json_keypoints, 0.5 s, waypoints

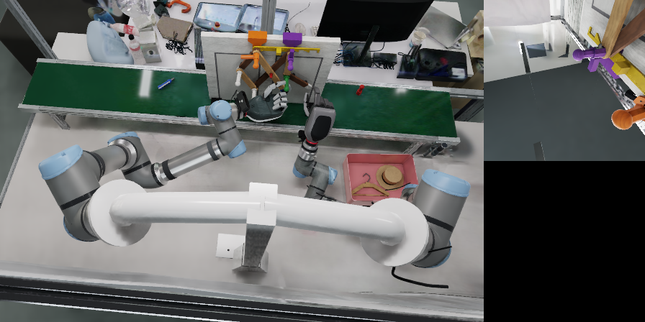R 668 -209 401, 83 51 23, 2 -44 90, 40, tips -34 101 203, -33 157 204, -24 122 123, -46 121 109, -64 115 91. L 668 -100 449, 71 -41 56, 4 -78 -62, 14, tips 40 114 192, 37 144 194, 26 121 119, 47 120 105, 66 113 87. Camera -203 24 1623, 40 3 -92, 8 -100 0
{"right": {"points": [568.4, -270.1, 373.3, 667.3, -195.7, 373.8, 668.4, -222.1, 428.2], "thumb": [-34.4, 101.4, 203.0], "index": [-32.9, 157.5, 203.7], "middle": [-24.4, 121.6, 123.2], "ring": [-45.5, 121.0, 108.8], "little": [-63.9, 115.1, 90.5]}, "left": {"points": [582.7, -50.5, 381.1, 669.1, -113.3, 438.4, 667.7, -87.1, 459.3], "thumb": [40.4, 114.1, 192.1], "index": [36.8, 143.6, 193.6], "middle": [26.2, 121.0, 119.4], "ring": [47.4, 119.9, 105.2], "little": [65.7, 113.3, 87.2]}}

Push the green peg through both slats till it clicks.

{"right": {"points": [568.4, -270.1, 373.4, 667.2, -194.1, 370.4, 668.5, -223.9, 431.9], "thumb": [-34.5, 101.8, 202.8], "index": [-33.0, 157.1, 203.5], "middle": [-24.3, 121.6, 123.1], "little": [-64.0, 115.0, 90.7]}, "left": {"points": [582.3, -25.4, 412.9, 668.7, -104.4, 440.9, 668.1, -96.1, 459.1], "thumb": [40.3, 113.6, 192.4]}}
